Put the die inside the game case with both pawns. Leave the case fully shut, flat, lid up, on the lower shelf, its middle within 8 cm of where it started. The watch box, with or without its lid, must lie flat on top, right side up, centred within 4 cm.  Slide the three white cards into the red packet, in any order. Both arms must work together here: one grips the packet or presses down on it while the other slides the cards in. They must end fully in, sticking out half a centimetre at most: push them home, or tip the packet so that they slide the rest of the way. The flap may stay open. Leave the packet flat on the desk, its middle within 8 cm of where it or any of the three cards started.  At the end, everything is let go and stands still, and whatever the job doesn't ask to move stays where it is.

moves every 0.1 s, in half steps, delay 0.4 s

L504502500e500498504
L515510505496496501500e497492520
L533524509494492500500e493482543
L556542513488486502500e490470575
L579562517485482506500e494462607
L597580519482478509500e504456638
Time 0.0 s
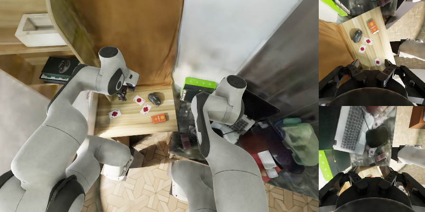C568 R570697312498600496472496404085e539608201 L459691345501600501473501404085e427609231

L609598516480474516500e522456659
L616614511481470522500e545460673
L622628505483468528500e571470679
L621638497485466534500e598482677
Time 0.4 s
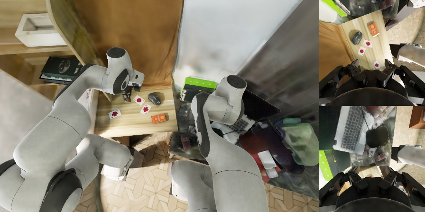C568 R570697312498600496472496404085e539608201 L468697345501600496479496402085e426606239

L617648487491466538500e623496665
L608652480497468542500e641512645
L597654474503470542500e654526623
L585648470509474541500e656538599
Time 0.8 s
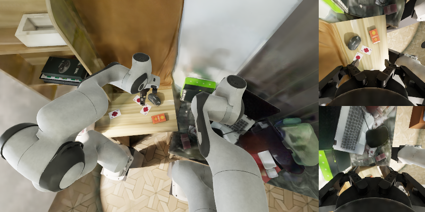C568 R570697312498600496472496404085e539608201 L486713343492599487494486401085e432602259

L571640467513476540500e651546575
L559626469516480537500e642550551
L545608477518482531500e627548531
L530586489518486525500e603544518
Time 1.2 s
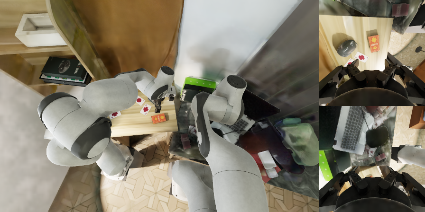C568 R570697312498600496472496404085e539608201 L499732338478596483510485402085e447602275

L515560501515490518500e572532509
L506534510511494511500e543520505
L501516515508496505500
L498506516506498504500
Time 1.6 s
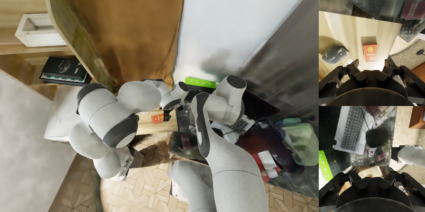C568 R570697312498600496472496404085e539608201 L509751329463592486522494403085e465608283

L497504514505498502500
L497504510
L498504507
L500504504
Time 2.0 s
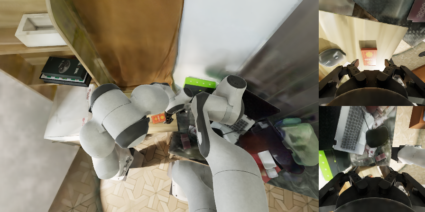C568 R570697312498600496472496404085e539608201 L510754329460591488524498403085e472611284

L500506504
L501504502
L501504502
hold
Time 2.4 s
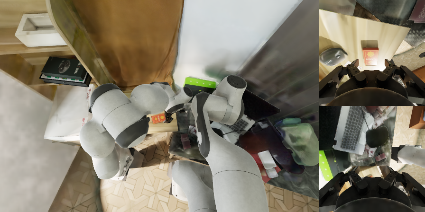C568 R570697312498600496472496404085e539608201 L510754330460591489525499403085e472611284

hold
hold
hold
L494520500500500500488
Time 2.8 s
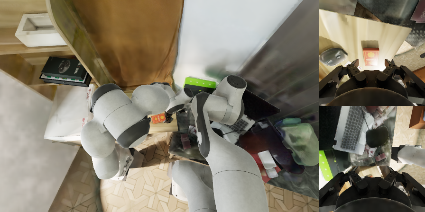C568 R570697312498600496472496404085e539608201 L510755331459591490525500403085e472611284

L490542502500500500488
L490558502500500500492
L490566497
L492550495
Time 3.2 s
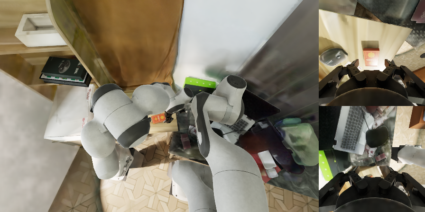C568 R570697312498600496472496404085e539608201 L510755331459591490525500403081e474612285

L495530493
L500512494
L502500495
L504498494
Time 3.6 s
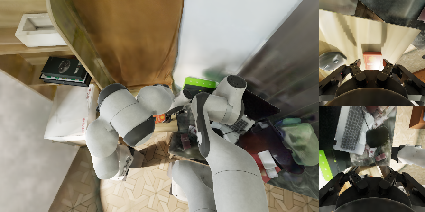C568 R570697312498600496472496404085e539608201 L509763332458591491524502403073e477614286

L502498495
L502498495
L500496496
hold
